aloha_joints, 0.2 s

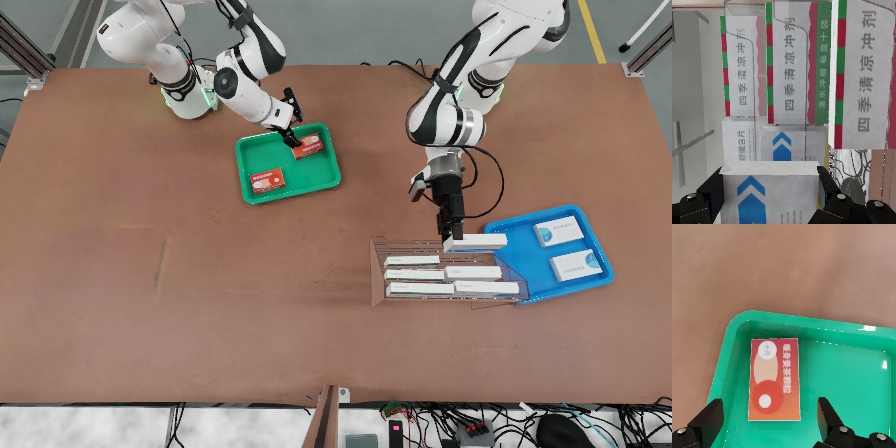R joints 49 0 10 -150 51 154 -100, 202 -119 113, -18 36 -92, 92 39 -3, 80. L joints -33 12 3 -140 148 113 -77, 618 301 262, 100 -1 0, 0 -1 -100, 73. Camera 848 28 1052, -34 -1 -94, 0 100 -1
[-0.577, 0.208, 0.047, -2.446, 2.581, 1.976, -1.348, 0.82, 0.854, -0.004, 0.167, -2.625, 0.892, 2.688, -1.739, 0.89]

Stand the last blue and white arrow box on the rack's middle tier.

[-0.567, 0.239, 0.054, -2.407, 2.597, 1.989, -1.354, 0.37, 0.863, 0.044, 0.179, -2.620, 0.973, 2.735, -1.814, 0.89]
